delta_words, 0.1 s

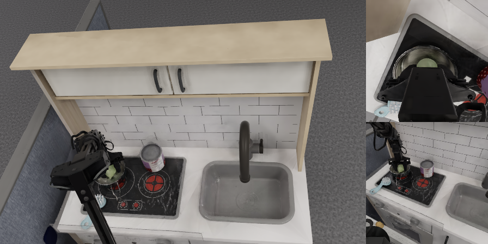R -344 861 580, -1 100 2, 93 0 38, 33. Camera 886, -11 76 65, 99 15 0

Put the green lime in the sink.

R left 2 up 22 away 2 tipnear 1 close 33
